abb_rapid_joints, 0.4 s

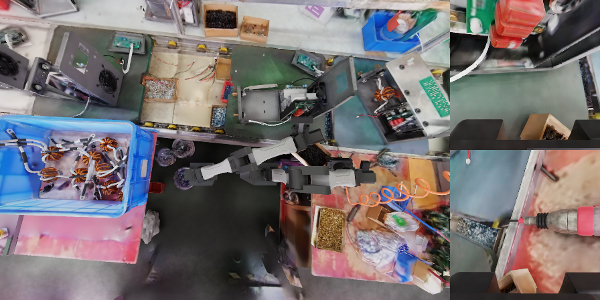R joints -90 86 60 -36 -31 3, 88 -515 110, 51 -41 -75, -86 -19 -48, 20. L joints -72 136 128 -42 -20 -64, 208 -368 115, 52 -46 -72, -14 -88 46, 21. Camera 40 84 898, 12 -4 -99, 0 -100 4
T_ROB_R: MoveAbsJ [-90.1,85.9,60.4,-35.8,-30.7,3.0], vmax, fine, tool0;
T_ROB_R: g_MoveTo 20.4;
T_ROB_L: MoveAbsJ [-71.7,136.3,127.9,-41.9,-20.3,-64.3], vmax, fine, tool0;
T_ROB_L: g_MoveTo 21.4;

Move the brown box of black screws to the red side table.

T_ROB_R: MoveAbsJ [-91.9,88.0,58.8,-36.5,-37.4,13.1], vmax, fine, tool0;
T_ROB_R: g_MoveTo 0.0;
T_ROB_L: MoveAbsJ [-73.7,143.4,139.9,-39.1,-15.6,-65.9], vmax, fine, tool0;
T_ROB_L: g_MoveTo 0.0;
